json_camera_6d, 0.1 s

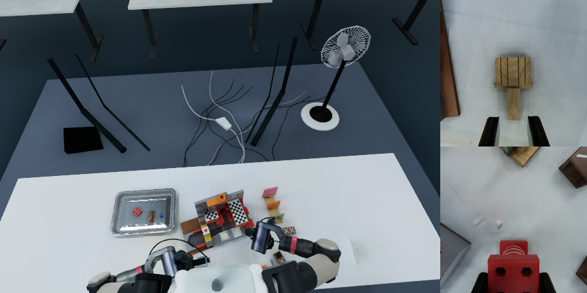R 216 477 1332, 17 38 91, 81 47 -34, 40. L -137 595 1260, 27 50 82, 25 79 -56, 26. Camera 1426, -2 -57 -82
{"right": {"position": [0.216, 0.477, 1.332], "rotation": [0.556, -0.799, 0.228, 0.814, 0.468, -0.344], "gripper": 0.040}, "left": {"position": [-0.137, 0.595, 1.260], "rotation": [0.930, -0.356, -0.094, 0.247, 0.792, -0.558], "gripper": 0.026}}

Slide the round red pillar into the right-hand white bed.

{"right": {"position": [0.215, 0.476, 1.329], "rotation": [0.555, -0.800, 0.228, 0.814, 0.468, -0.344], "gripper": 0.000}, "left": {"position": [-0.137, 0.595, 1.260], "rotation": [0.930, -0.356, -0.095, 0.247, 0.793, -0.557], "gripper": 0.027}}
